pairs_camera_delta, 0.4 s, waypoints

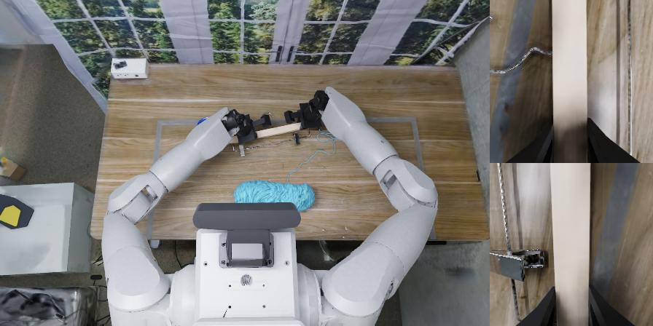R 224 -151 1460, -27 33 90, -21 -94 28, 27. L 32 -109 1448, 40 18 90, 22 93 -28, 28. Camera 1371, 1 -30 -95

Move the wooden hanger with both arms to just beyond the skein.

R: position x=-71 y=+87 z=-43 rotation rx=-0.8 ry=+2.4 rz=+6.8 grip=-13 | L: position x=-76 y=+63 z=-34 rotation rx=-0.2 ry=+2.6 rz=+7.3 grip=-14
